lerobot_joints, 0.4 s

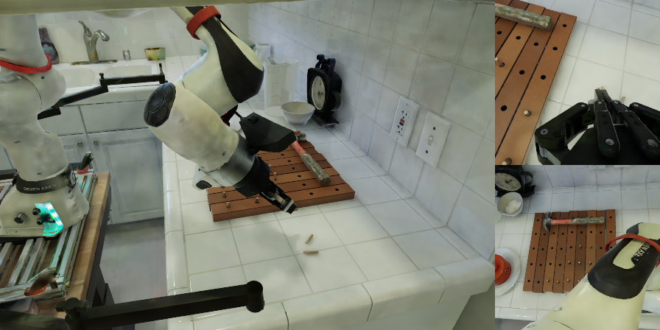R joints -20 12 -14 -129 81 150 59, 546 -302 81, 66 11 -74, 27 -96 10, 4. Camera 344 -796 500, 19 83 -52, 97 -23 0
{"j1.pos": -19.9, "j2.pos": 11.6, "j3.pos": -13.7, "j4.pos": -129.0, "j5.pos": 80.9, "j6.pos": 150.4, "j7.pos": 58.8, "grip.pos": 5}

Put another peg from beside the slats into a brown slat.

{"j1.pos": -13.9, "j2.pos": 7.8, "j3.pos": -14.8, "j4.pos": -131.1, "j5.pos": 48.4, "j6.pos": 154.3, "j7.pos": 75.4, "grip.pos": 0}
